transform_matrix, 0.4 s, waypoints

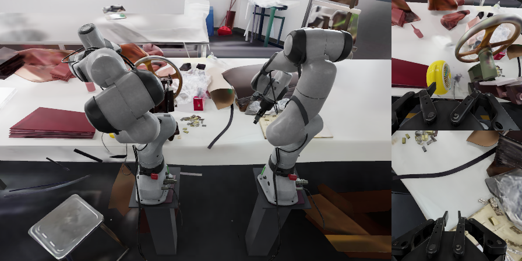R 387 -276 76, 6 26 -96, 83 -55 -10, 30. L 347 513 368, 45 -3 -89, 1 -100 4, 88. Camera -724 101 966, 75 0 -66, 0 -100 0
right matrix: 0.560 0.826 0.058 0.387 0.790 -0.554 0.260 -0.276 0.248 -0.100 -0.964 0.076; gripper: 0.030
left matrix: 0.893 0.010 0.449 0.347 0.025 -0.999 -0.027 0.513 0.449 0.036 -0.893 0.368; gripper: 0.088

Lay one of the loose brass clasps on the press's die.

right matrix: 0.553 0.830 0.072 0.377 0.744 -0.530 0.405 -0.177 0.375 -0.171 -0.911 0.075; gripper: 0.031
